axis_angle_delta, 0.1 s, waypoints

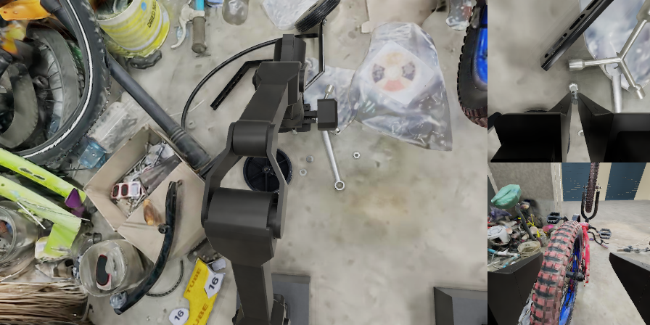R 360 -187 548, 98 2 -21, 1 -100 -2, 86. L 397 160 39, 0 0 -100, 1 -100 0, 5. Camera 179 96 743, 18 24 -95, 4 -97 -23

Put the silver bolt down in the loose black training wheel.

left position: -0.1 0.0 1.7; rotation: 0.13 0.83 0.55 0.2; gripper: 0.0
